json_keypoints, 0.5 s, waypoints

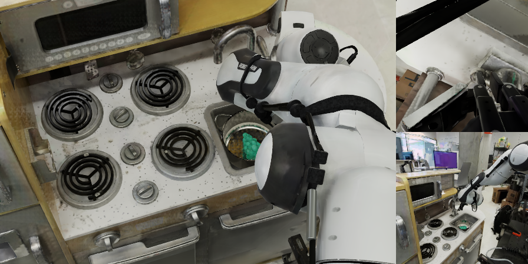R 796 -229 135, 54 -3 -84, -41 86 -30, 11. Camera 1 151 1290, 50 -13 -86, -26 -97 0
{"arm": {"points": [731.1, -225.3, 236.0, 802.3, -242.8, 139.8, 789.5, -215.8, 130.4]}}

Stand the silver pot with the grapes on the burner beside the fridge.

{"arm": {"points": [690.2, -202.4, 258.3, 755.5, -224.2, 157.0, 730.6, -183.5, 144.3]}}
